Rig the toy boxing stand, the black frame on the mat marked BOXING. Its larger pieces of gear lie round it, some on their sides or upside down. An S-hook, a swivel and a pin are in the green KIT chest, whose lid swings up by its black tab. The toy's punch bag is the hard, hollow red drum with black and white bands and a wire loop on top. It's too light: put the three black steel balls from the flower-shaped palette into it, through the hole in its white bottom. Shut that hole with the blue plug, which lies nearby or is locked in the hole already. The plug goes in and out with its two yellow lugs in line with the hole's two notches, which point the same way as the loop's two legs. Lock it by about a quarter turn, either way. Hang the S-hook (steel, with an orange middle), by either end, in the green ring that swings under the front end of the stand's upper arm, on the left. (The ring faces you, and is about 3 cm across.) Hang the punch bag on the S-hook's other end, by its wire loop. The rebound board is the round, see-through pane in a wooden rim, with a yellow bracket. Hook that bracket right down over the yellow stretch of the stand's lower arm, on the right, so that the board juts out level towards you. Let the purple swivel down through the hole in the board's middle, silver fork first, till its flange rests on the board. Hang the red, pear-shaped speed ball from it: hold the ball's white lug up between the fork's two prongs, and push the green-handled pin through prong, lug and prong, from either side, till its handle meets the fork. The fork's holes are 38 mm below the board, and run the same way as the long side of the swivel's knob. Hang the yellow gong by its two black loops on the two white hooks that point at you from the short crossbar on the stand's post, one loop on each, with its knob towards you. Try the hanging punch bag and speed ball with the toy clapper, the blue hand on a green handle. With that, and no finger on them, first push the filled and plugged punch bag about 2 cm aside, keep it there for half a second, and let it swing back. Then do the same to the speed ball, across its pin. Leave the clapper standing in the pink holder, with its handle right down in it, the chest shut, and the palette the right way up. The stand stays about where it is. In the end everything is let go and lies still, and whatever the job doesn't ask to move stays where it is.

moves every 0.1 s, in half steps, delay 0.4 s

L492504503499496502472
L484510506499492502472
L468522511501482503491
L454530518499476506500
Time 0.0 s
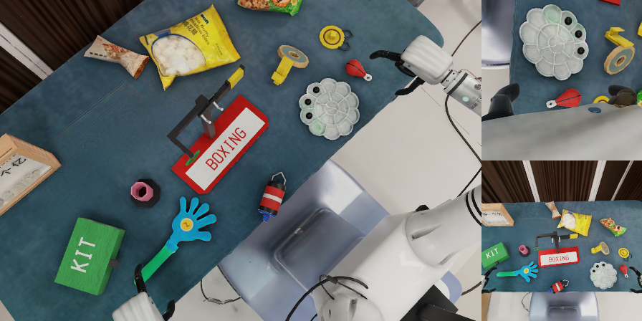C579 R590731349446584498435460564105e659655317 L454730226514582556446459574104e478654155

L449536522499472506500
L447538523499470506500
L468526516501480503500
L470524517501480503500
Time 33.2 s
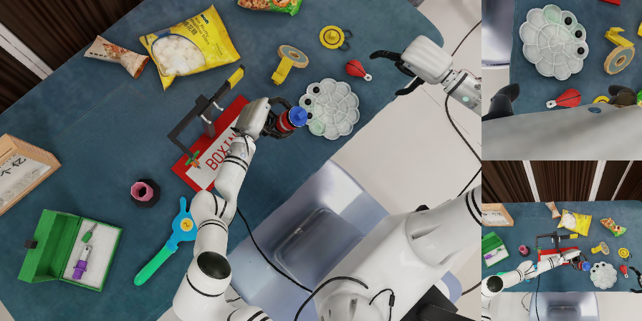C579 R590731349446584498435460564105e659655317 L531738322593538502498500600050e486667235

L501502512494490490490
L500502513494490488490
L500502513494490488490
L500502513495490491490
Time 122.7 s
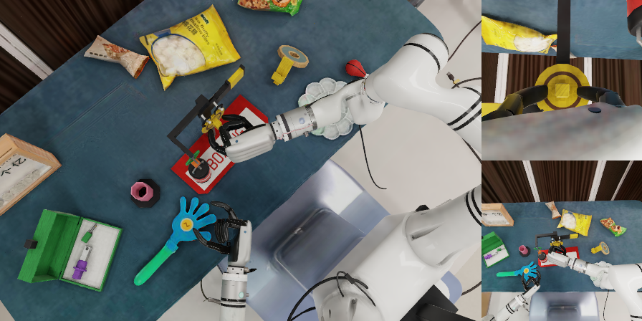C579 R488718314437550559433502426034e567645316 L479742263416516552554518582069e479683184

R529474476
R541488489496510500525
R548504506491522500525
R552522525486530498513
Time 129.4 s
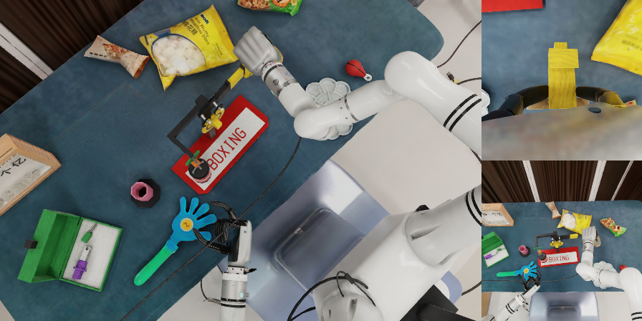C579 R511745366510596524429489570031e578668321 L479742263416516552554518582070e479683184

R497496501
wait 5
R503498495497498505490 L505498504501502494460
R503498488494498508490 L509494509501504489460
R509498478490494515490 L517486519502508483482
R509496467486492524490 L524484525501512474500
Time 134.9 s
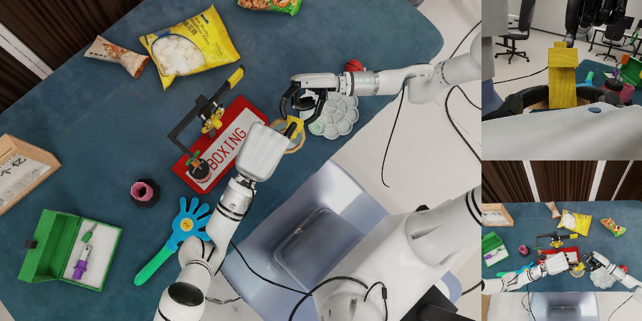C579 R531721316457508410410483541031e622669332 L526708305561565546535427558032e476664223

L508510506
L506508505
L506508505
L505504503
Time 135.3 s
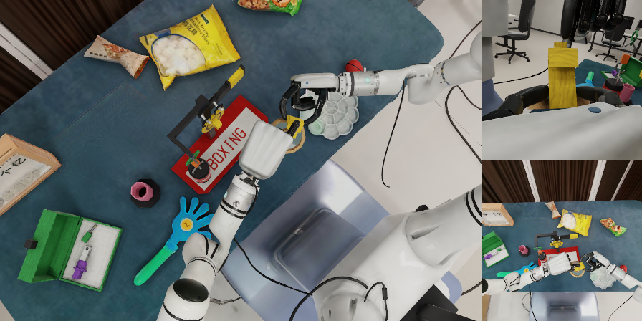C579 R531721316457508410410483541031e622669332 L528709307561565546534427558032e477666224

L504502502
hold
hold
L502500501499500502470
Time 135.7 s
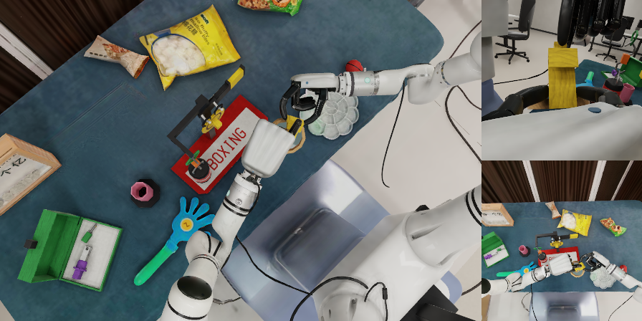C579 R531721316457508410410483541031e622669332 L529711308561565546535427558032e479668225

L502500501499500502470
L500500500500500500488
L500500500500500500488
L500500500502500501488
hold
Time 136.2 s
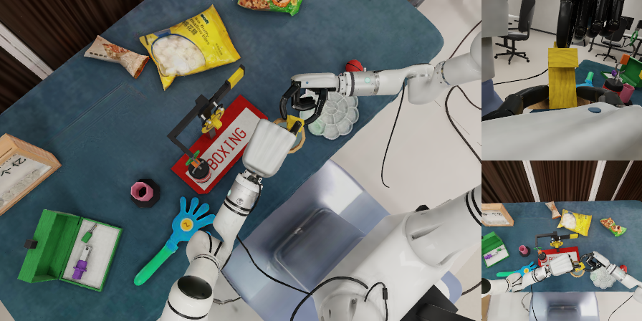C579 R531721316457508410410483541031e622669332 L529711308560565546535427559016e479668225

hold
hold
hold
R500500500500500500531
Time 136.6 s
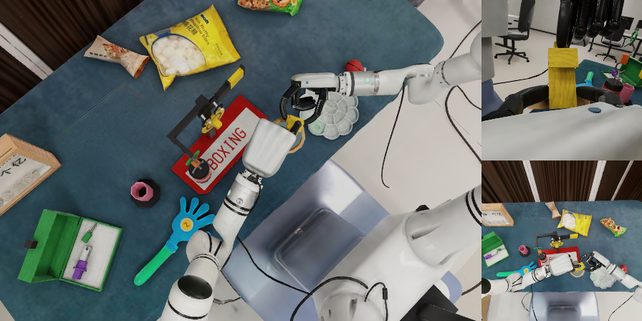C579 R531721317457508410411483541031e622669332 L529711308560565546535427559016e479668225

R500500500500500500531
R500500500500500500519
R499498502500500500506
hold
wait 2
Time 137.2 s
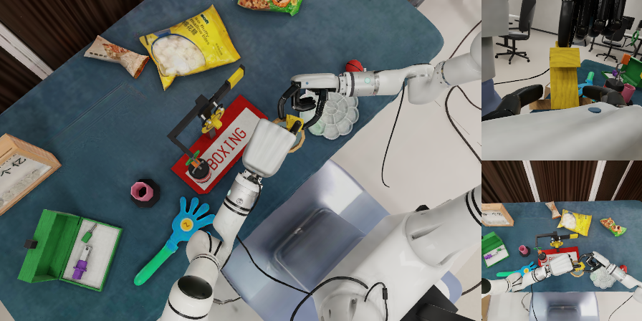C579 R531721316457508410410483541049e622669332 L529711308560565546535427558015e479668225

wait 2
R505500509
R507500517
R516498532
R521496544
R527502542514496498520
R527510531524492496520
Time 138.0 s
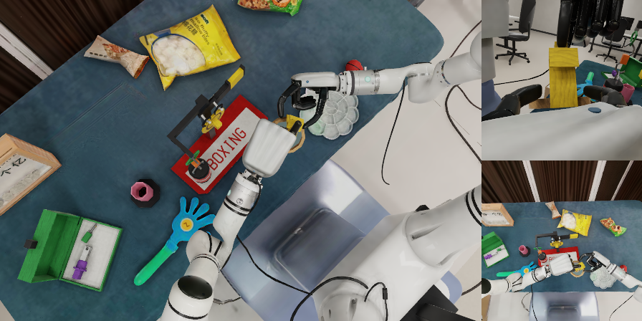C579 R531721318457508410410483541050e622669332 L529711308560565546535427558015e479668225

R529512523529490494511
R529516518535488492500
R531516519535488492500 L497496505496496500490
R531518519535488492500 L492494512492492498490
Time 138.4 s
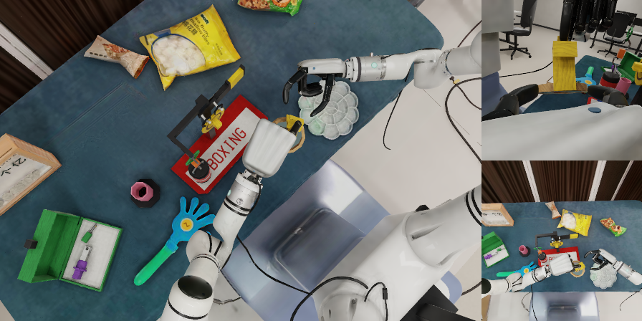C579 R536721326459513410410482539063e622668332 L529711308560565546535427558015e479668225

R531518519535486492500 L477484529487482496490
R530516521535486492500 L470480539481476493490
R530518521537486491500 L467476540478472491490
R530520521536486491500 L467476540476470491490
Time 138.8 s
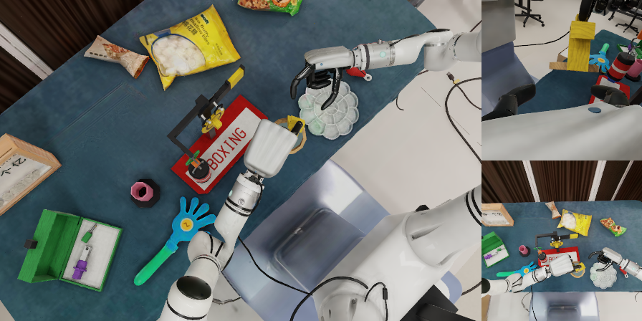C579 R542724330467537413406479526067e623663333 L530711308560566545534428560015e478666225

R530520521533486491500 L469476536476472491490
R531520524535486492500 L469478536478472491490
R532520526535484492500 L471478533478472491490
R530518526533484491500 L475478528478472490490
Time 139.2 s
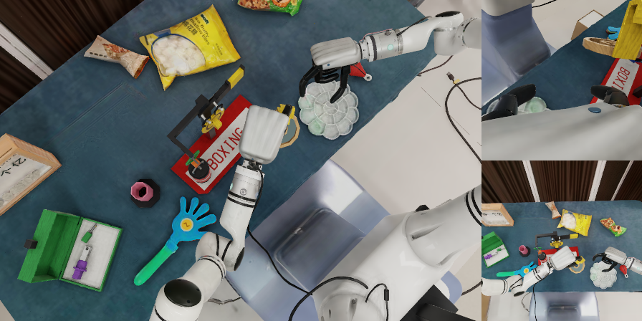C579 R548728334478561424403479511067e623658335 L524707315555570546519436574015e475659225

R532520526535484492500 L477478524480472490490
R532520526535484492500 L479480521480472490490
R532522526533484491500 L480480519482472491490
R531520528532484493500 L479480516484470492490
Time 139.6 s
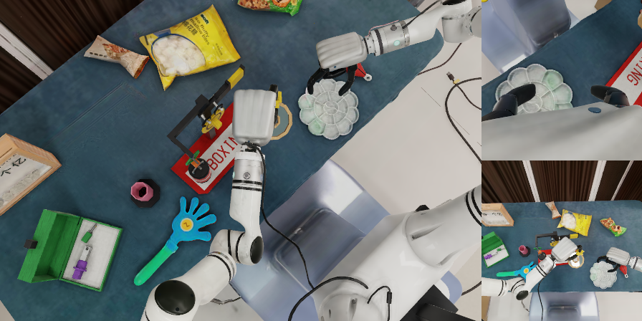C579 R554732339488577438401483497067e623654335 L519704321550574545502447585015e474651225

R533520529532484493500 L480482515486470493490
R533522529533484491500 L482482514486470493490
R533522529533484491500 L483482512486468493490
R533520529531482491500 L481482511486466493490
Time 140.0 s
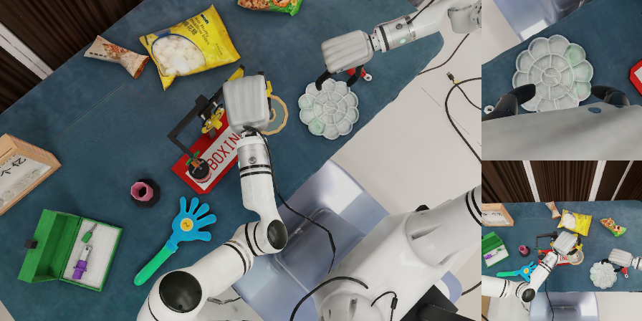C579 R561737345500592462402492480067e623649336 L514700326544578545478461589015e477642231

R532520531531482491500 L478488514485466495490
R531520533532482493500 L481494515485466495490
R531520528529484492500 L485500517487468494490
R528518525523488493500 L488504516490474493490
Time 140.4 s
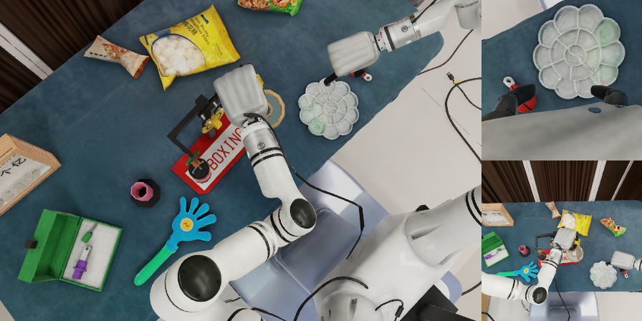C579 R567741352509599486405504468067e624646335 L509696329537581546456472585015e484636238

R524514520520490494500 L489506514492478494490
R514508511511494496500 L496504509495488497490
R511506510508496497500 L504502502
R510508511510494498500 L503502499
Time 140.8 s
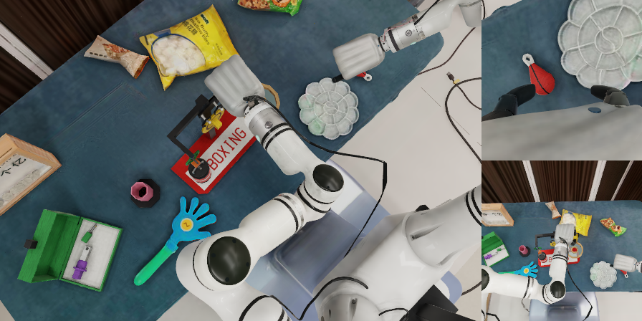C579 R573745358514599510411517458067e624644335 L504695332529584545436481575015e492633245

R512508508508494497500
R511506510508496497500
R511508510510496498500
R514508509510496498500
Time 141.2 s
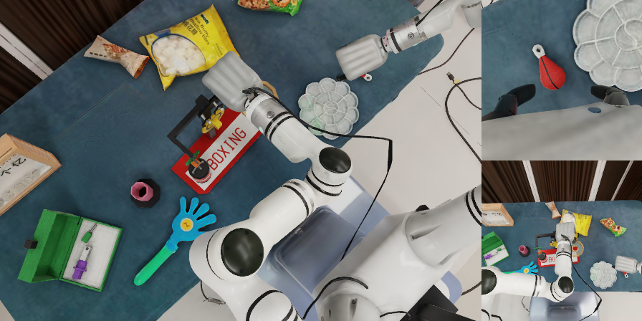C579 R576747361515597520413523456067e625643335 L503696334526585545431484570015e496633247

R512506508508496497500
R505502504
hold
hold
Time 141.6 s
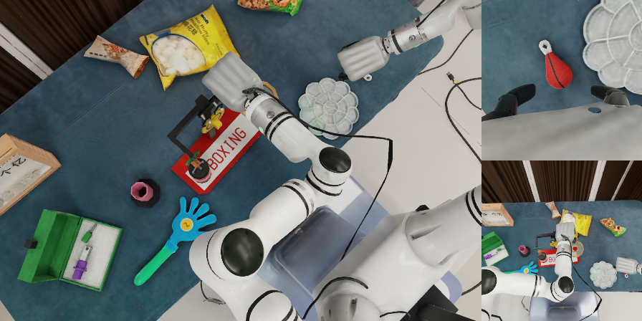C579 R578748363516595527415527454067e625643335 L503696334527585545431485570015e496633247

hold
hold
L501502503501500503490
L502504505500500504490
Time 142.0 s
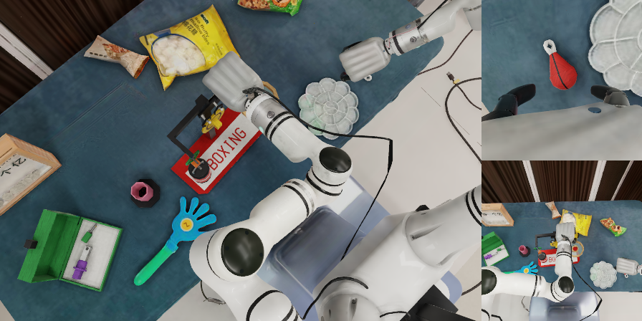C579 R579749363517594530416529454067e626642335 L503696334527585545431485570015e496633247

L498506508
L491502509
L492502507
L492502507
L492502507
L493502505
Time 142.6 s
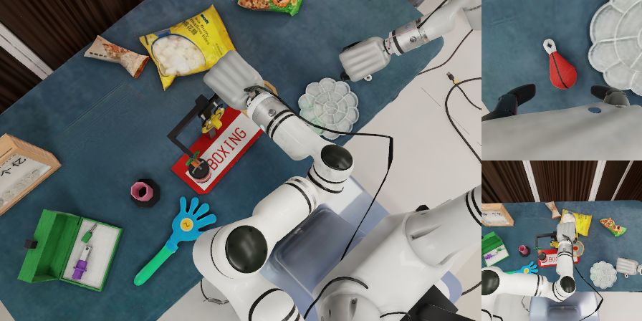C579 R579749363517594530416530454067e626642335 L503696335526586545431484570015e497634248

L493502505
L494502504
L494500504
L495500502
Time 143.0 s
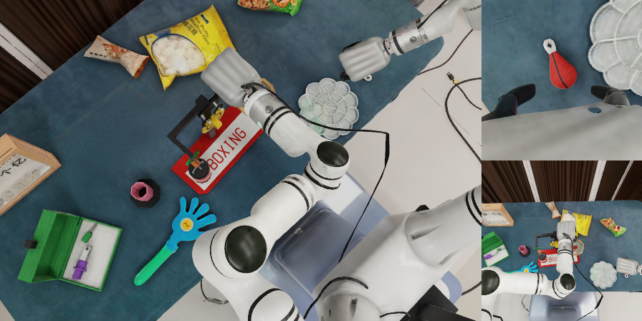C579 R579749363517594530416530454067e626642335 L502696336526586545431484570015e497634248

L500500500
hold
hold
hold
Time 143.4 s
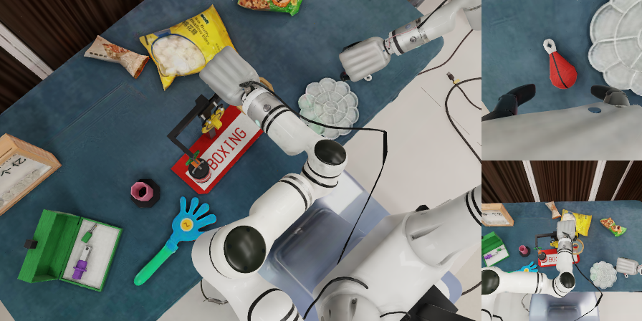C579 R579749363517594530416530454067e626642335 L501697337526586544431484571015e497634248

L500506500
L500512500
L498510499
L496510500
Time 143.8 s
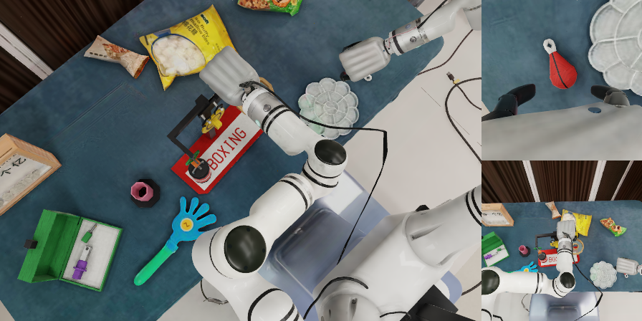C579 R579749363517594530416530454068e626642335 L501697337526586545431484570015e497635248

L496512500
L496512498
L498512499
L498514499
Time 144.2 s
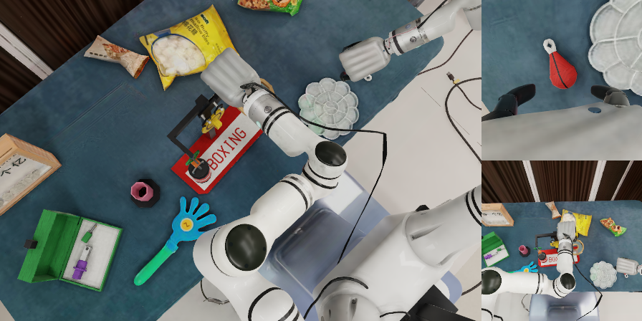C579 R579749363517594530416530454068e626642335 L501698337525586545431484571015e497636248

L498510499
L498512499
L498514499
L498512499
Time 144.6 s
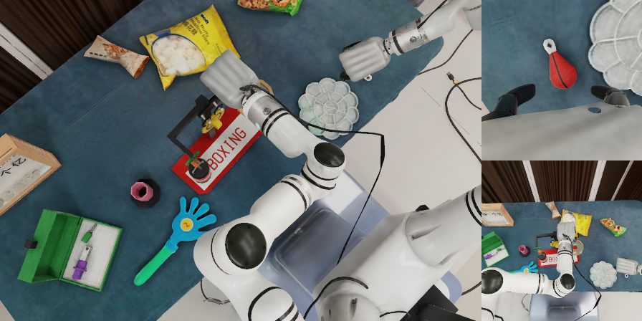C579 R579749363517594530416530454068e626642335 L501700337525586545431483570015e497637248

L498506499
hold
hold
hold
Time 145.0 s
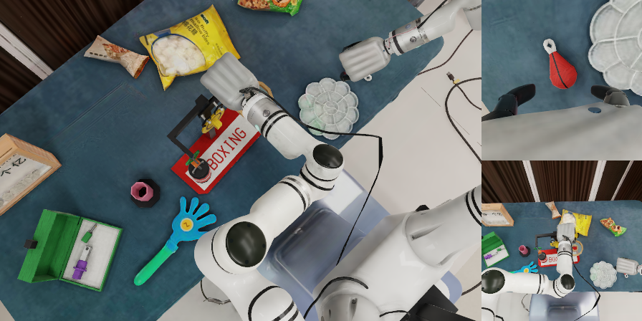C579 R579749363517594530416530454068e626642335 L501702336525586545431483570015e497639249

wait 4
R501506503 L500504500498500499532
R502514505 L500504500498500499532
R502532505501500498500 L498504499498500499519
R505544504 L501504498500500500506
R506546505501500498500 L498494495
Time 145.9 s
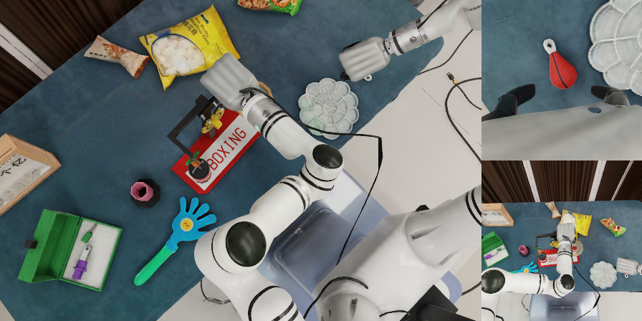C579 R579749364517594530416530454068e626643335 L501703336525586545431483570017e497639249

R508542506 L495486491
R506534505 L485466486
R507530503 L480456482
R504520500 L455460496500496500491
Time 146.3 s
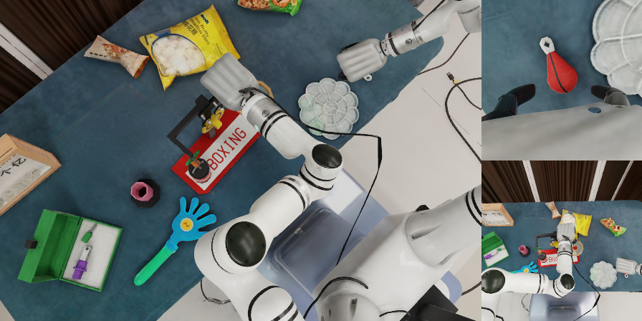C579 R579755366517593531417531454068e625649335 L501703336525586545431484571035e497638248

R504512497 L436472509500492500491
R504508497 L438480513500492500500
R504506497 L441488512500494500500
R502504496 L435492511500494500500
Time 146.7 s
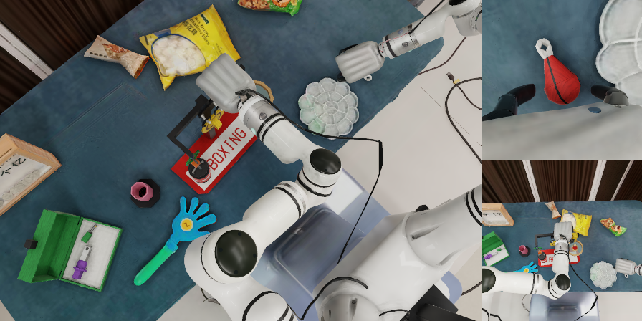C579 R580761368517593532417531454068e624656335 L498697334525586544431484571035e494635246

R502502496 L425492508500492500500
R502502496 L451496505500494500500
R501502498501500498460 L452502493500494500500
R501502498501500498460 L443510484499494502500
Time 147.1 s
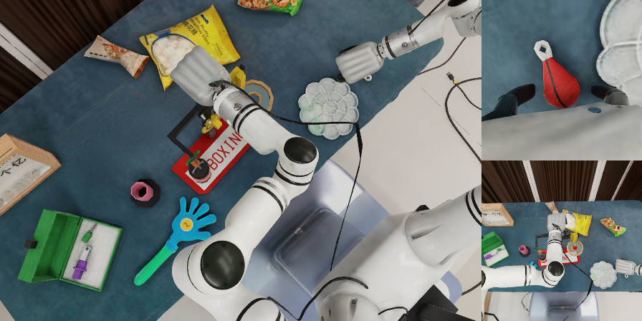C579 R580762368517593532417531454068e624658335 L485694336522587545428484568033e490633243

R500500500500500500460 L426508478498492504500
R500500500500500500462 L456502490
R500500500500500500462 L460506481501496503500
R501500498500500500462 L453516468501496503500
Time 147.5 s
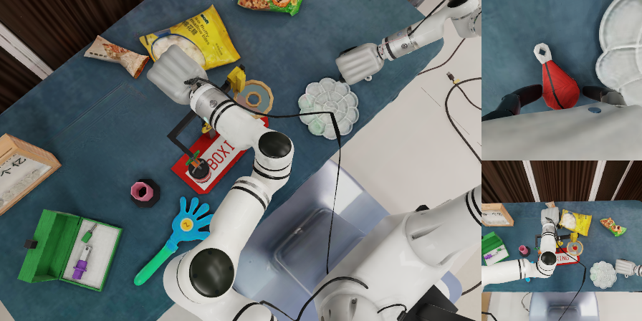C579 R580762367518593531417531454049e624658335 L476694336521587545426484565033e487633241

R500500500 L438522459498492504500
L460510476
L467512473499496502500
L460518463499496502500
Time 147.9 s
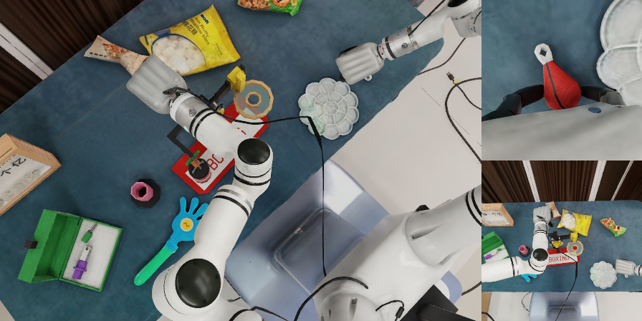C579 R581762367518593532417532454043e624657335 L464697331518587546423483562033e483634236

L448526451498494504500
L466514470
L467516466499496502500
L463520458499496502500
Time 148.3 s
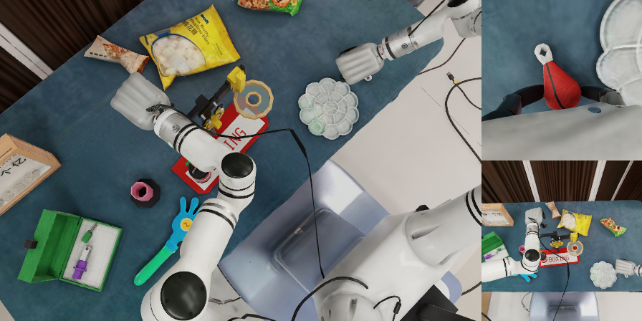C579 R581762367518593532417532454043e624657335 L456701324515588545421484559033e479636232

L455528447496494503500
L471514468
R500490500 L471514468499496502500
R500480500 L465520457498494504500
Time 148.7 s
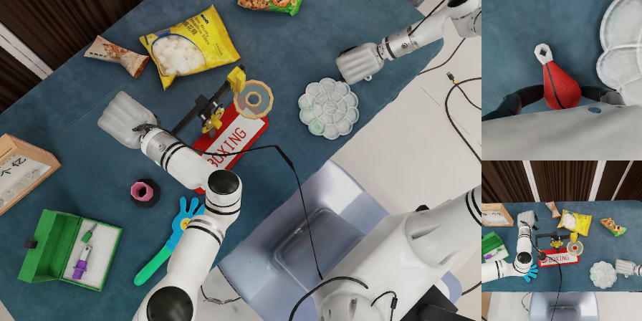C579 R581762367518593532417532454043e624657335 L450705318514588545420483557033e475638227

R499474502 L458530444496494503500
R497482501 L472516466
R499476502 L473516465499496502500
R500462500 L470520457498496504500
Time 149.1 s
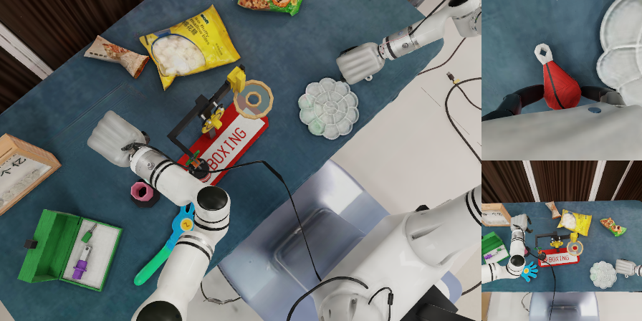C579 R581762367518593531417531454043e624657335 L443709310512589544418483555033e472639222

R499454502 L461528443496494503500
R499472502 L473514465
R500490500 L475516464499496502500
L471520455499496502500
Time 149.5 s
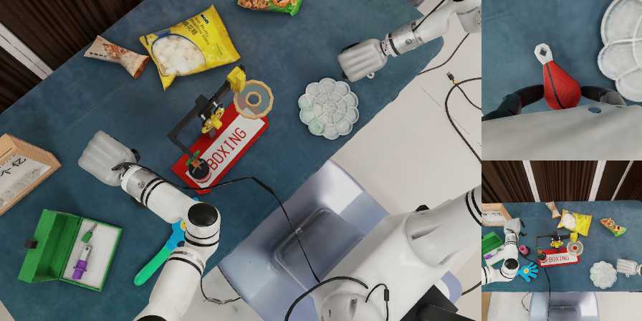C579 R581756367518593531417531454043e624651335 L436715299509590543416484552033e469642216

L462528440496494503500
L475516464
L478516463497498501500
L472520453497498501500
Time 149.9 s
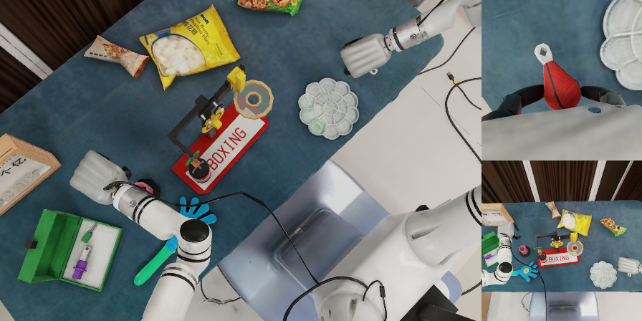C579 R581751367518593532417531454043e625646335 L430720290507590542414484549033e467644211

L463526438496494503500
L475516464
L478516463497498501500
L474520452497498501500
